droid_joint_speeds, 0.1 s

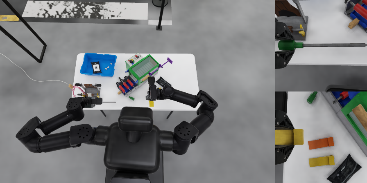R joints -60 -49 76 -125 -144 22 -86, 341 -108 155, 14 2 -99, 12 -99 0, 35. L joints -90 106 -117 -152 -10 52 -49, 286 363 140, 32 5 -95, -95 -5 -32, 23. Camera -40 -22 1294, 36 2 -93, 6 -100 0

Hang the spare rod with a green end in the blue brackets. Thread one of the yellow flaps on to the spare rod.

[-0.01, 0.03, 0.02, 0.04, 0.01, 0.01, 0.02, 1.00, -0.39, -1.43, -0.15, -0.60, 2.53, 1.94, 2.75, 1.00]
